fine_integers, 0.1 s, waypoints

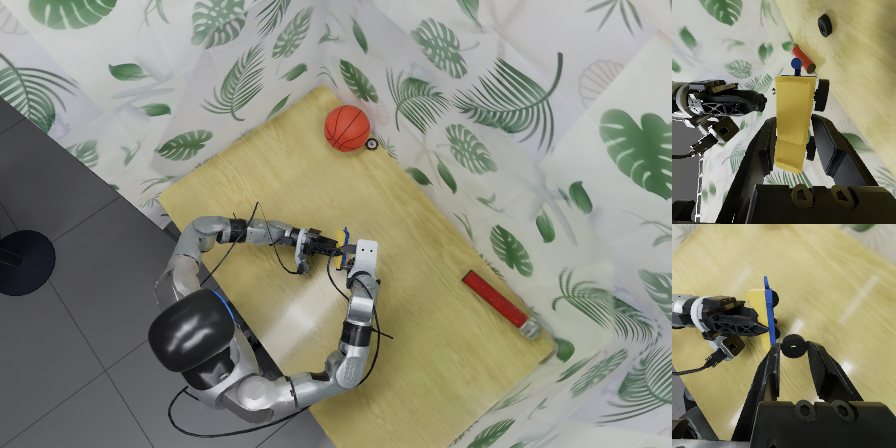R 370 -24 143, 31 49 -81, 72 -68 -14, 26. L 364 34 98, 58 -81 1, 49 34 -81, 34. Camera 163 -205 1370, 18 23 -96, 79 -62 0
36999,-2374,14261,-24960,-10041,-6988,2603,36439,3441,9814,81,17625,-14452,3439

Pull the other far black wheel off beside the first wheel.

35483,-7542,10261,-26187,-10167,-6196,0,35967,3812,9014,-1450,19196,-13733,0
